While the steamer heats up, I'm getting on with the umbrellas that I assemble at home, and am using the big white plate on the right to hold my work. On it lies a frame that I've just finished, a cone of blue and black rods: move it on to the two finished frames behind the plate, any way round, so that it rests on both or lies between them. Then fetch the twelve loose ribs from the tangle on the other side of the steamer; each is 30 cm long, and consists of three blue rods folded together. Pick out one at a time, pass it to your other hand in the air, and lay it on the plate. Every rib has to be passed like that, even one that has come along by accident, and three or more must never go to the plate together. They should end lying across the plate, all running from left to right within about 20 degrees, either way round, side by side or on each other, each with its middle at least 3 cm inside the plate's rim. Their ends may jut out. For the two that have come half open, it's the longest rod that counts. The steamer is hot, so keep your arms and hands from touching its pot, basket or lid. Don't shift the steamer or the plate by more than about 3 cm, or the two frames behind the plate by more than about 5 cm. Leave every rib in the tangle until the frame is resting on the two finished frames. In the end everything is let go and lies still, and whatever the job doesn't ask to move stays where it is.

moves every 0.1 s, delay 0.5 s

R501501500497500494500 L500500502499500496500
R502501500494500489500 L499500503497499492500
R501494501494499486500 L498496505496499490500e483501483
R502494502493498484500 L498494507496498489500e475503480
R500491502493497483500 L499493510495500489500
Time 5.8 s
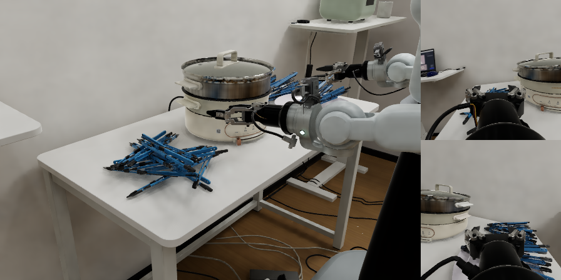C524 R598583590416518551549485586090e721556487 L510575465420513559560513579090e646552375

R500491503494498483500 L499492510496500488500
R499491503495497484500 L497492508495500489500e468512495
R498494501494496484500e541411625 L496492507495499489500e461512494
R505500502496492478500e529376641 L498494509494501489500
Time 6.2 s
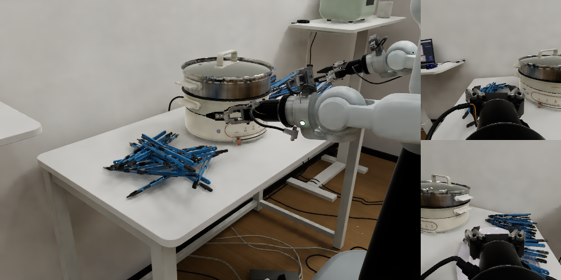C524 R599586590422542547546486588090e723555495 L509577465422529555559509580090e642553373

R510503503496491475500e502373625 L498493509495501490500
R514503508497490474500e481380602 L497493508493502491500
R517499517500491475500e468393576 L499498507490503489500e372460457
R516497520501491478500e463408554 L498498507490503489500e386458479
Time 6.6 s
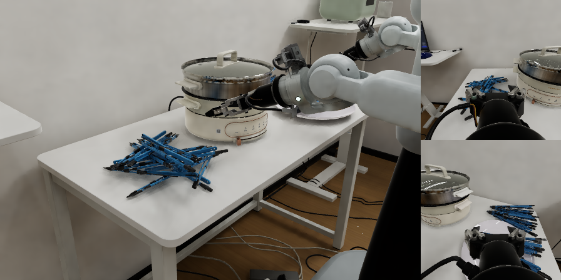C524 R599584590431559541544488589090e726547514 L509577468427545552559503581090e631556370

R515498517499489478500e452405548 L496496506490503490500e405460495
R520500520499486475500e443396545 L494495505490504491500
R527501525500484472500e434386542 L494496506491504491500
R534501533502480470500e432385537 L493496505491504492500e442462511
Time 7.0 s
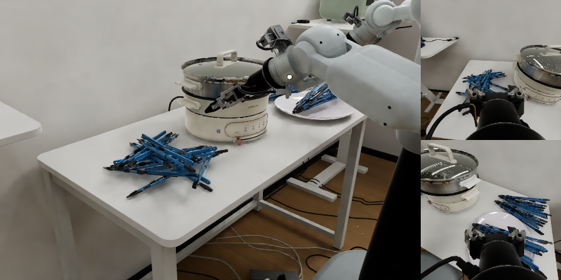C524 R599587587446579527528486595090e726510554 L509577471438563547559498580090e595551357

R540500541505476468500e430384532 L493497504490505493500e445456512
R546497550509473468500e432385525 L492497502490505494500
R550491559511479472500e444392516 L493498501494503498500
R550486566512485477500e456402508 L493498499e483476501
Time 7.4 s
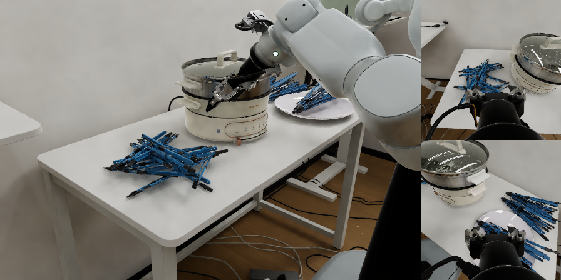C524 R594590581450585518515488598090e716497565 L510577473453578541563497578090e562537355

R544482563511492483500e468417501 L498500498e488476498
R534484552510489486500e469434498 L497500498495503497500
R517491532508484491500e470456498 L499501501491506494500
R504501512505481494500 L494499503490507495500
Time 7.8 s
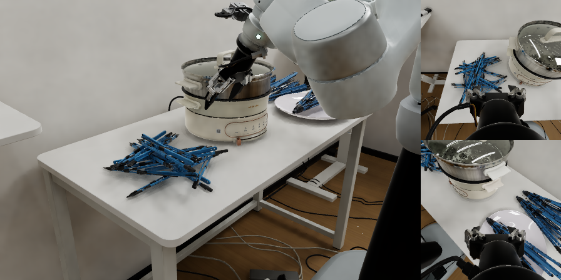C524 R593594575459591506496491600090e705486572 L509577475463586535567499574090e546525359

R504507503504480495500 L492499500490508496500
R503508503504480496500 L491499499490509497500
R504508502503482497500 L491499497491509498500
R504507502502484498500 L491499496491509499500e482429526
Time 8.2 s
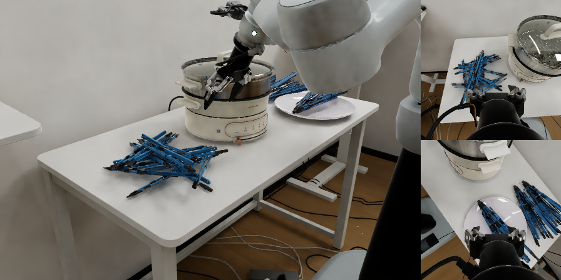C524 R605592590475596510477484596090e693464574 L510578475468589532570500571090e540516361

R504506501501488499500 L493498498492507500500e487444524
R503506502502488499500 L494498500492510500500e490436534
R503507501503485499500 L495500501491512499500
R503506501502488499500 L492499498492510501500
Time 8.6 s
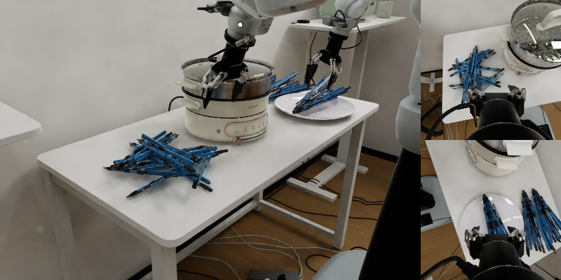C524 R606595591477597508448481583090e684458574 L510579477479595523579502561090e527493370

R503504501500495499500 L493498498496504501500e500472520
R502501501 L496499498e501488508
hold
hold
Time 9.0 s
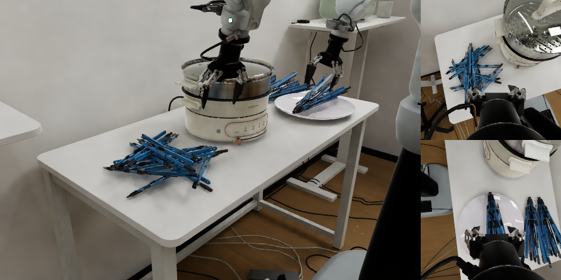C524 R606597592476597506432479570090e682457574 L511579477485598516587505548090e523472380

hold
hold
hold
hold
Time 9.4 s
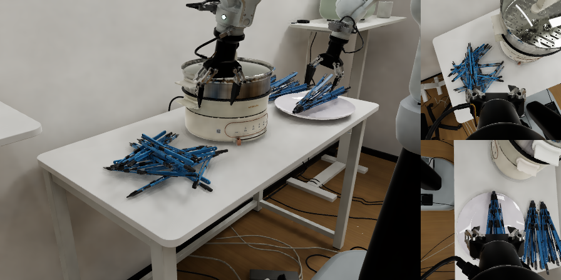C524 R607598592477597505429479567090e681457574 L509579476485598513589508545090e522462387

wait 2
R498503500 L493502494499505500500
R496506501 L486503488499509500500
R494509501 L478503481498511501500
R493510501 L477503480498512501500e508478501
R494511501 L476503480498512501500e506484500
R495510501 L477502481498511501500
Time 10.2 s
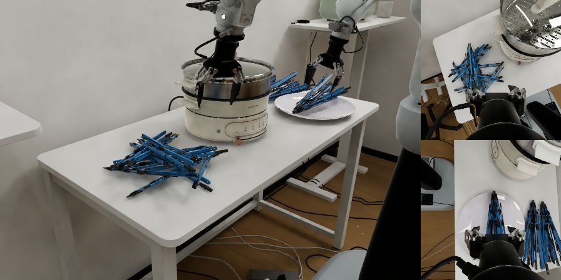C524 R607598592477597505429480567090e680457574 L509579477486598514590507542090e523460387

R497507501 L485502487499506500500
R497510501 L488502490500504500500e504487507
R496513501 L488502490500505500500e504483511
R496514500 L487501488498506501500
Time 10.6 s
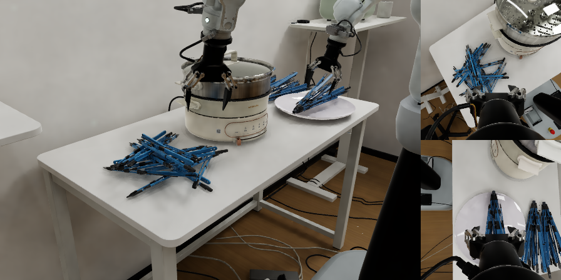C524 R605601592477597505429479567090e677459574 L502580471488598514596508527090e525454387

R496512500 L489501491499505501500
R497509501 L492501494499503501500e503486514
R498508501 L493501495499503500500e504482520
R497508501 L493500494499504500500
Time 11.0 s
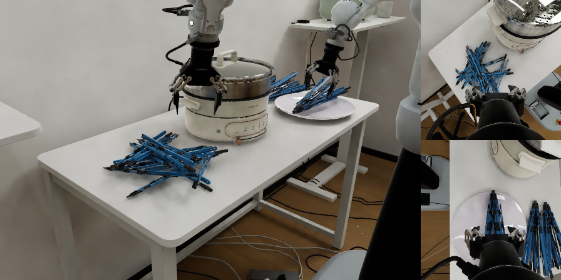C524 R604605593477597506429479567090e674461575 L496581466490598515598508515090e527449389

R497508500 L492501492499503501500
R497507500e500508502 L494501494500503501500e503490513
R498504500e502506501 L497501497e503490513
L497500496
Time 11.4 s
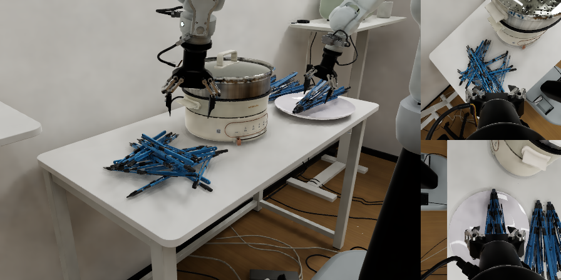C524 R603609593477597505429480567090e672464576 L493582464490598514599508509090e528445393

hold
hold
hold
hold
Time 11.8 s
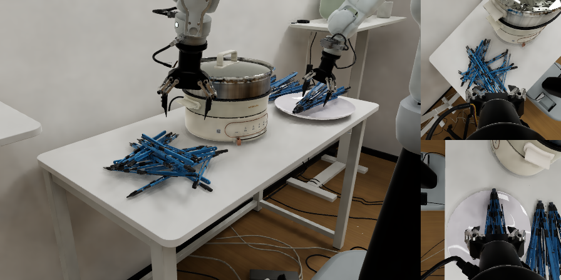C524 R602612593477597505428480567090e670466576 L490582462490598515599509505090e529441397

hold
R500500500501500500460 L498500500500501500500
R500500500501500500460 L496500499500502500500
R500500498500500500460 L494501498499503500500
R500500498500500500460 L494502498499504500500e501495513
R500500499500500500460 L493502498500504500500e501496512
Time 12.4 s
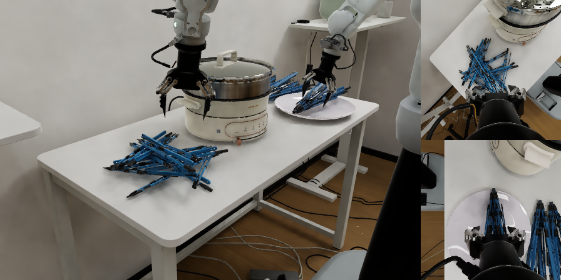C524 R602612593477597505429479567090e671467576 L490582462490598514599509505090e529441398

R500500499500500500460 L492502495499504500500
R500488501 L491502495499504500500
R499475502502501500490 L491501497500504500500
R492468511504501500490 L491502497500504500500
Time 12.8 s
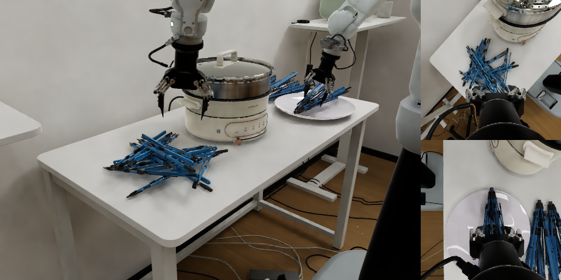C524 R602612593477597506429479567071e671466576 L489582462491598515600509501090e529440399

R487469514504501500490 L492502496499504500500
R484474521504501500490 L492502496499504500500
R481478524504501500490e496496499 L491502497500505500500
R478483529504501500490e491500500 L491502497500505500500e497507496
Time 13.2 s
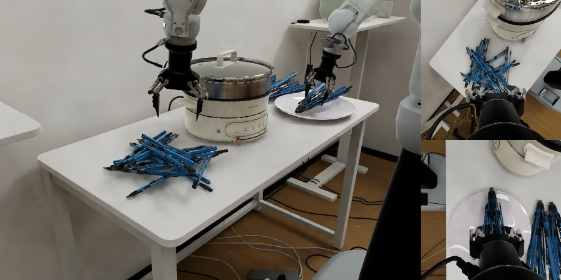C524 R603609593478597506429479567071e672465576 L486582461492598515600509496090e529440402

R476486529504501501490 L491502496499504500500e496507496
R477490528504501500490 L492502497500503499500
R476491526504500500490 L492503496501503499500
R474493526504500500490 L492503496501503499500
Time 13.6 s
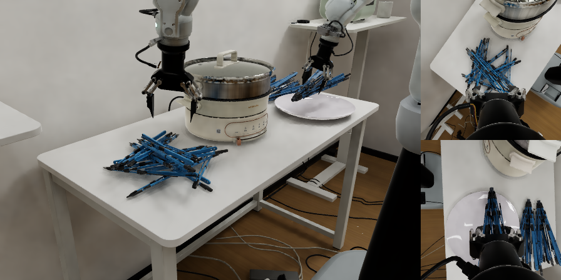C524 R599598599479597512430477568071e672460575 L482582460493599516599509488090e528441403

R473494526504501500490 L492503495500503499500
R472496525504501500490 L491503494500503500500
R472497524504501499490e477514500 L491502495500504500500
R472499524504500499490e477516499 L492503495500504500500
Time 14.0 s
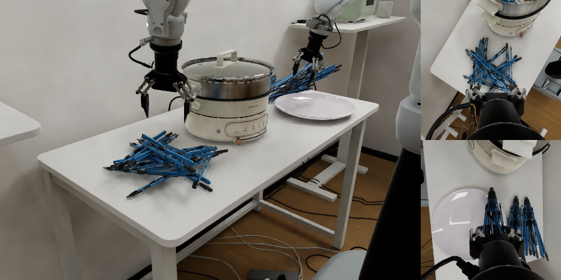C524 R591594610480597516431474568071e666460575 L479582460494599516598509481090e527442403

R472499525504501500490 L491503495500504500500
R474500526504501500490 L492503495500504499500
R473499525504501500490 L491502495500503499500
R474499525503500500490 L491502496499503500500
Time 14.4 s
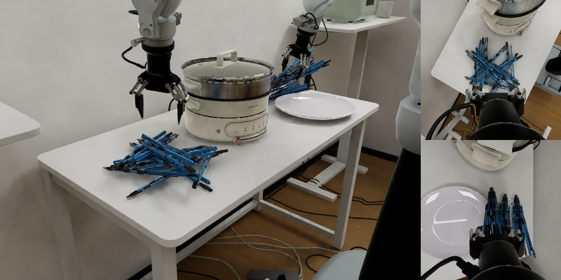C524 R582593620481596521432472568071e657463574 L476582459496599516597508475090e526444403

R476499523503500500490 L493502497499504500500
R483499517 L495502498e497506497
R487505511 L492502498500504500500e497507497
R489509509 L490502497501504500500
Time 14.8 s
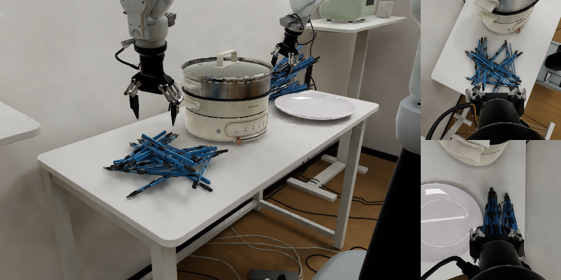C524 R572593630482595526433469568071e648469573 L473583458498599517595507470090e525445404

R491510509 L489503493500504500500
R492508506 L492503494500503499500
R493505505501500500490 L493503495500503499500
R493504505 L494502496
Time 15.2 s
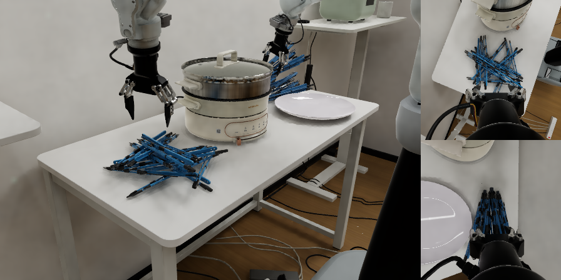C524 R566593636482594528433467567071e641475571 L470583458498599516593507464090e524447405

R493504504 L494502496500502500500
R494504505e497512499 L495502497500503500500
R494505504501500500490 L495502497500503500500
R495503503 L497502498
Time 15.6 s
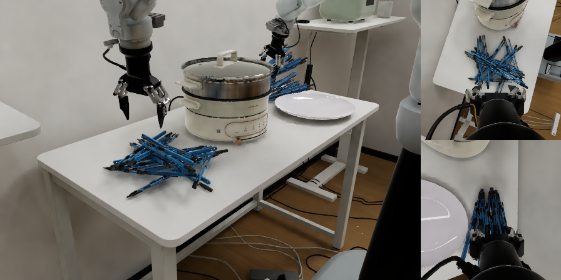C524 R564597639483594529433467567071e637480570 L467583456500599516591507458090e523449406

R497500501 L498502499
R497498501
R497498501
R497498501
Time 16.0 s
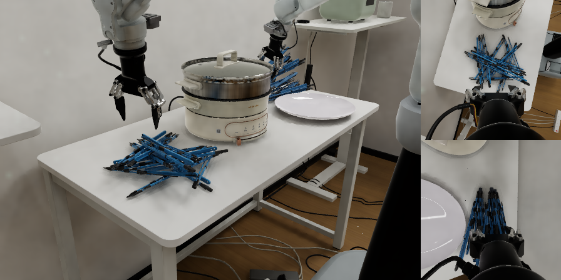C524 R563598641483594529433467567071e635483569 L465583455500599516589507455090e523451406

R497498501
R498498501
hold
hold
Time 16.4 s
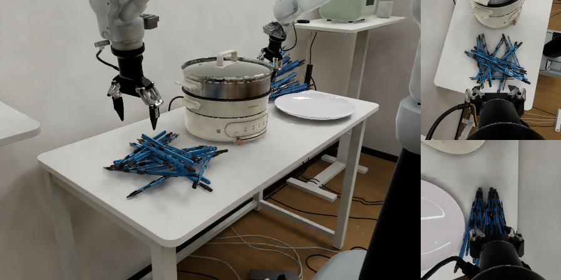C524 R562599641483594529433467567071e635485569 L464584455500599516589507455090e523451407

hold
R499502500
R500506500
R500509500
R501510499
R500509499
R500509498
